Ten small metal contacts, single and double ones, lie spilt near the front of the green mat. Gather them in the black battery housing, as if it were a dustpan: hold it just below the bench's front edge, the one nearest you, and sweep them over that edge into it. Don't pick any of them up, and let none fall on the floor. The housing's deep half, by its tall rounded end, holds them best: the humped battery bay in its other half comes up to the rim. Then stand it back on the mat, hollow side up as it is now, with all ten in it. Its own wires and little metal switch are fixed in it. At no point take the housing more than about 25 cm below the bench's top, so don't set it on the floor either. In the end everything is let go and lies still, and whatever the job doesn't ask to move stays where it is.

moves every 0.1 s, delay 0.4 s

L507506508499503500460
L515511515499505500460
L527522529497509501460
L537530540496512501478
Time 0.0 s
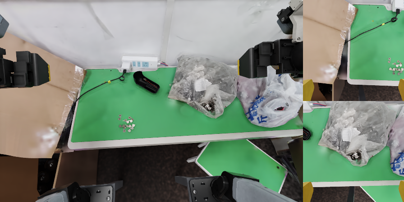C563 R570564306497588548600500506093 L431563296494587548600502509093

L542535549496514501487
L544537554497514501500
L546537556498514502500
L548537556498515502500
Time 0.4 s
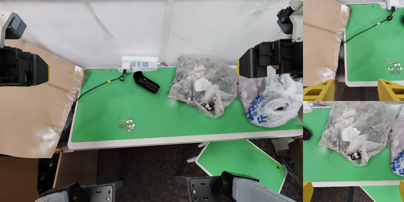C563 R570564306497588548600500506093 L436567301497588547600503501040

L548537556498515502500
L548534557499516501500
L547532558501517501500
L547534556502518501500
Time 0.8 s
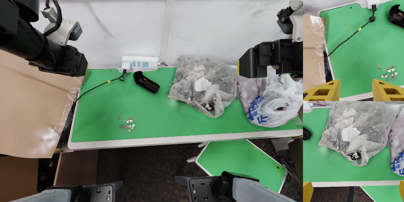C563 R570564306497588548600500506093 L452580317504592540598503482032

L545539550501516501500
L543542546501515500500
L537538538501512499500
L533533532501511499500
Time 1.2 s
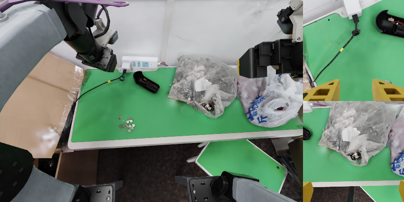C563 R570564306497588548600500506093 L466595333508594533594504466032

L526522524502509498500
L523515519502507498500
L517507512501505498500
L513501508501504497500
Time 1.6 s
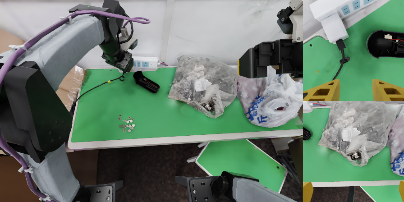C563 R570564306497588548600500506093 L476611346510595529589505454032

L511500505501503497500
L510500502500503498500
L510500502500503498500
L509500501499503498500
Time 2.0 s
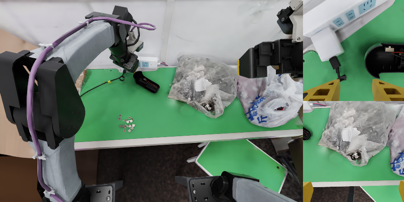C563 R570564306497588548600500506093 L480616351511595529586506450032

L508501501499503498500
L506502499
L503503497
L501502497
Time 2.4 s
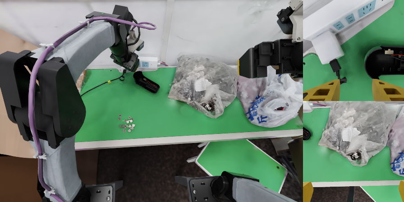C563 R570564306497588548600500506093 L481616352512595530586506449032

L500501498
L499500498
L499500498
L499501498
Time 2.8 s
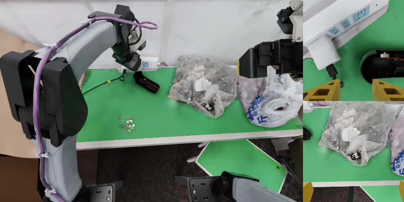C563 R570564306497588548600500506093 L483616353514594530585504447032

hold
hold
hold
hold
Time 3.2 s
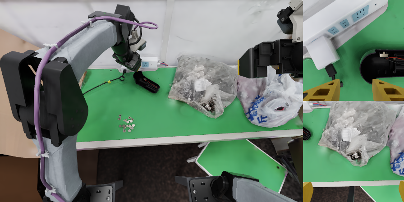C563 R570564306497588548600500506093 L483616352514594530585504447032

L502506500499499500500
L504512500498499501500
L506520500496499501500
L507523501496499501500
L504523502496499501500
L502521502496498501500
L500517503497498501500
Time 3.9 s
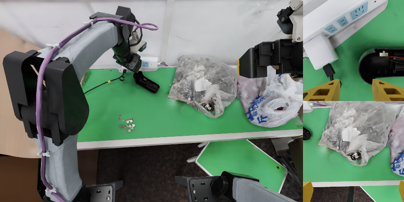C563 R570564306497588548600500506093 L484618352514595528585503447032

L500515503497498501500
L500512501497498501500
L500509501498498501500
L499505500
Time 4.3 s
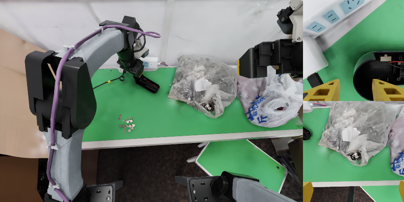C563 R570564306497588548600500506093 L485626352513597522584501446032

L499502499
hold
hold
hold
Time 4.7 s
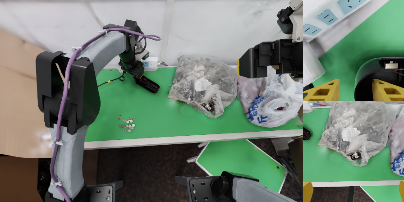C563 R570564306497588548600500506093 L486630353512597520584501445032

hold
hold
hold
hold
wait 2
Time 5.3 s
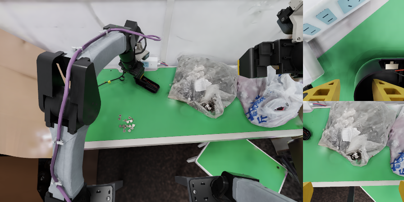C563 R570564306497588548600500506093 L486631353512597520584501446032

hold
hold
R500500500500500500460 L499500500500500500468
R500500500500500500460 L499500500500500500468
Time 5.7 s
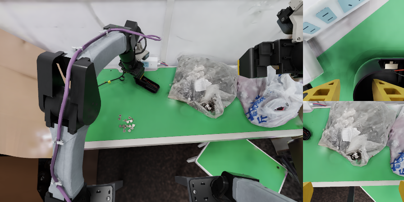C563 R570564306497588548600500506093 L486631353512597520585500447032

R500500500500500500460 L499500500500500500488
R500500500500500500460 L499500500500500500495
R500500500500500500460 L499501500500500500495
R500500500500500500475 L500500500500500500495
R500500500500500500493
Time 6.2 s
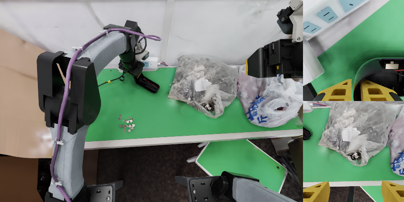C563 R570564306497588548600500506049 L485631353511597520585501447006

hold
hold
hold
hold
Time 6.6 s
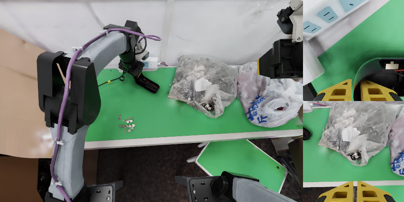C563 R570564306497588548600500506000 L485631353511597520585501447006

hold
L499493498
L499485495
R489505500498498502500 L498471489
R478509500495495504500 L496457483
R458518501491491507500 L493450465500496497495
R445526500487489510500 L490443450502491494495
R433534498483488512500 L488454432502487490495
R428536497482488514500 L489468428503484487495
R424535496481487515500 L491483429504482485495
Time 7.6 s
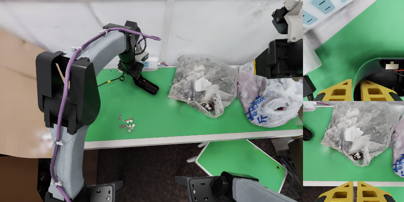C563 R566565307495588547599501510000 L484629349510598516585500447006

R423533498481488516500 L493491433504481484495
R422532500482488517500 L494491436505480484495
R421532499482488517500 L494489437506480483495
R420531498482487517500 L494489436506480483495
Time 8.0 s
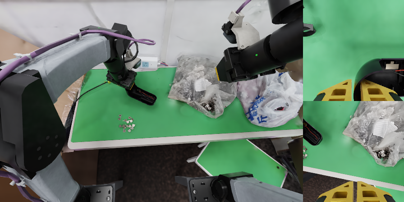C563 R546574307481593531596511527000 L479619325512598513590494458006

R419530498481486517500 L493492434505480483495
R419529498481486517500 L493494432503480483495
R419526500482486518500 L492497430502480483495
R421528498483486519500 L491506431499480484495
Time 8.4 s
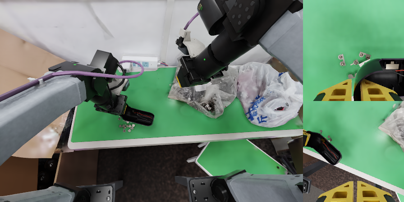C563 R523586307466594509588528538000 L474620299519597515596485475006

R424532496482485519500 L490517431496480485495
R430538493483486518500 L493534450494485489495
R434541492484486517500 L497546469494491492495
R444538491486487515500 L501546488496495495495
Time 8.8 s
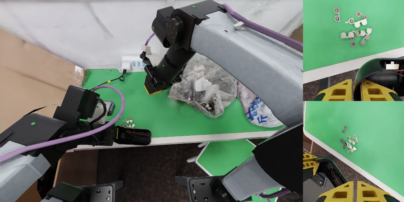C563 R499599308456589485577545545000 L471618276528593525596473492006

R452533492488488514500 L503541501500498495495
R464523493491491513500 L506526512506499494495
R473515492492493511500 L507519516507499494495
R482505493494495509500 L507509515508500495495
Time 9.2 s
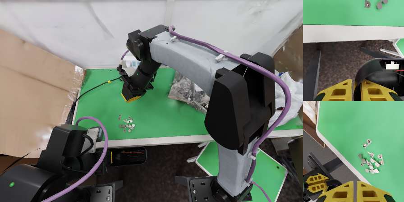C563 R479615307450579465565561546000 L467629260532592524594466507006

R486499494495496507500 L507503513508501495495
R491496493495497505500 L506500510507501495495
R492496492495498504500 L506500507505501496495
R494498490494498503500 L505501505504501496495
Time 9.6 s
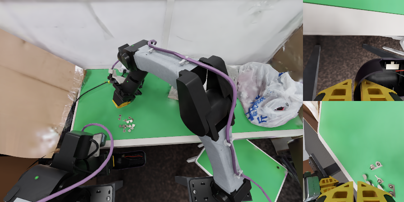C563 R470625307447573456556569546000 L467639259531592522593466510006

R495499490494498503500 L505501505504501496495
R496500491495498502500 L504500504503501497495
R498500493496499501500 L503499504503500498495
R500499495 L502498503503500499495
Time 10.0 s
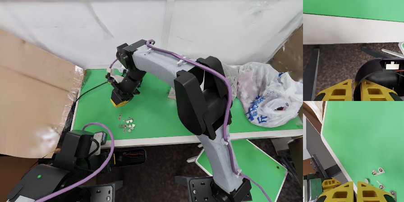C563 R468624308445571456554570547000 L468639261532591525593465509006

R501498498
R502499499
hold
hold
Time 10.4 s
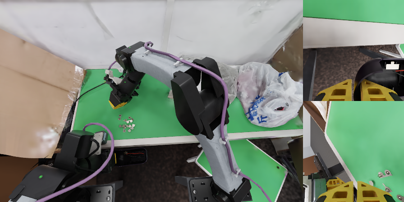C563 R467624306444568452551573545000 L468640261535590526592462508006

hold
hold
hold
R498504503 L499507500499500499495
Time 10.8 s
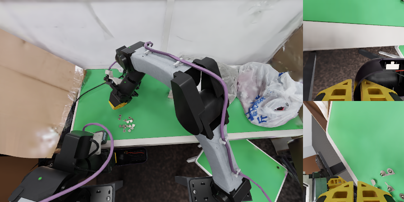C563 R467624305444568451551574544000 L469639262535589528592462507006

R495508505 L499514500500500497495
R490513508 L499521502500500495495
R488518509 L500524504501501494495
R487519508 L502516510503503495495
R487518507 L504506516505504497495
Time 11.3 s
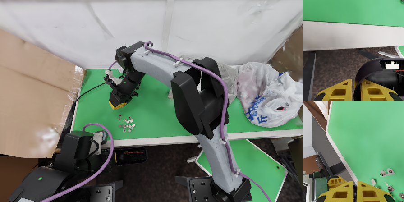C563 R467624305444568452551574544000 L468640262535589528592461508006

R488514506 L504498520507504498495
R490511506 L503497520507504498495
R494507503 L502496515506503499495
R496505502 L502495512505503499495
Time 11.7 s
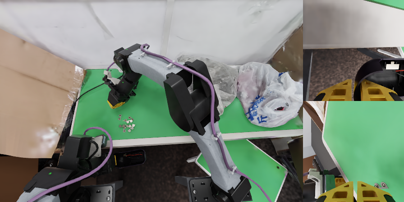C563 R464629308444568451550574545000 L467649260538589524590458513006

R498503500 L502494510504502499495
R498503500 L502495508503502499495
R498503500 L502495507502502499495
R498503500 L501495506502502499495
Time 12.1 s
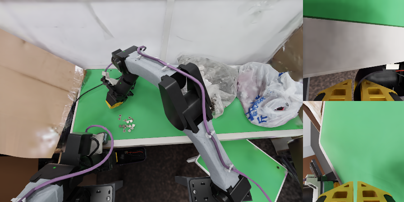C563 R461632310444568452550574546000 L468650263539589525590457511006

R498503500 L501495507503502499495
R498503501 L501495507
R499502502 L501496506
R499501502 L501497504
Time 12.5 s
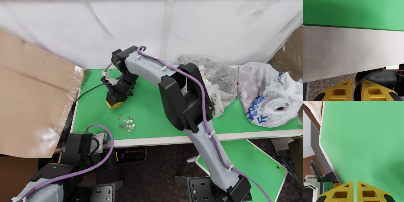C563 R461632310444568452550574546000 L468649264539588526590457509006

R499500502 L500499501
R499499502
R499499502
hold
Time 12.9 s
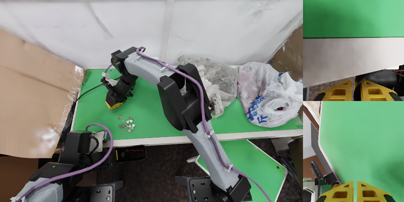C563 R461633309445568451551574544000 L468648265541587528590456507006

hold
hold
hold
hold
R501505499
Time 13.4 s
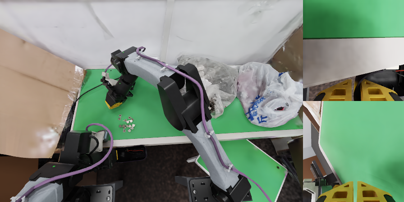C563 R460632310445568451551574544000 L468648265541587528590456507006

R502510497
R503516495
R505521492
R504518492
R503514493
R504508492
R505503490
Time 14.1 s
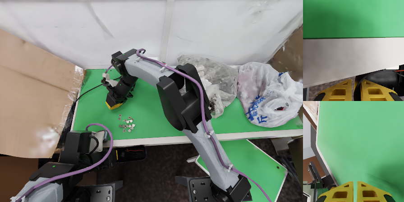C563 R461636309444568452551574545000 L468648265541587528590456507006

R507501485
R510501480
R512501476
R513502475499499497500
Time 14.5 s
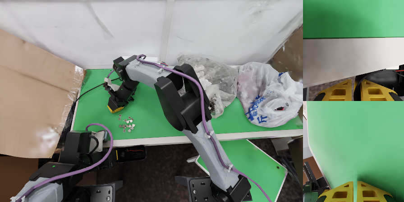C563 R461640308444567452550574545000 L468648265541587528590456507006

R513502475500499496500
R513502475500500496500
R514502475501500496500
R514502476501500496500
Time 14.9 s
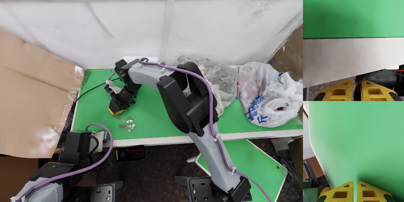C563 R463640304442566452549575544000 L468648265541587528590456507006

R513502477501500496500
R514502477501500496500
R514502477501500496500
R515502476501500496500
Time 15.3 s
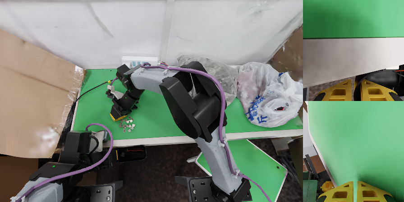C563 R465640298442565451549576543000 L468648265541587528590456507006

R515502477502500496500
R515502476502500496500
R515502478501506496500
R515502480501513496500
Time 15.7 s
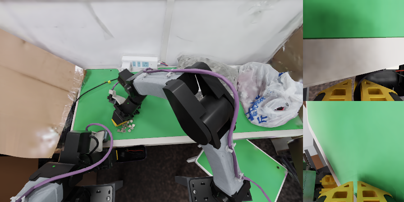C563 R468640292442565451548576543000 L468648265541587528590456507006

R515502482501519496500
R512502485501523496500
R508502487502524496500
R507502488502525497500
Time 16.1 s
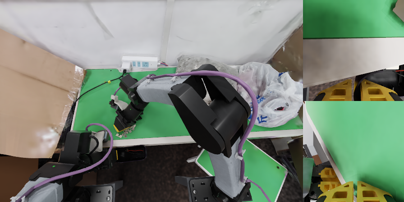C563 R471640286441565452550576542000 L468648265541587528590456507006

R505502488502519497500
R505501487501513497500
R504502486501508497500
R506502483501506497500
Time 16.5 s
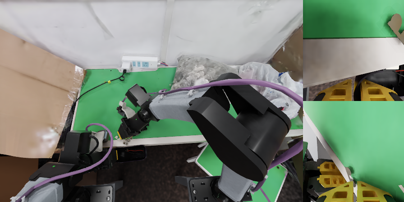C563 R474640279434566463557575532000 L468648265541587528590456507006

R507502484501504497500
R507502487501504497500
R505498493501503497500
R505493496501503497500
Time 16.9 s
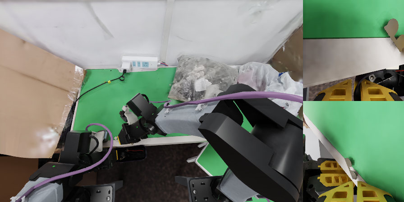C563 R474640275431566471561575526000 L468648265541587528590456507006

R505487501501502497500
R505480506502502498500
R502474526503499499500
R499469545504496501500
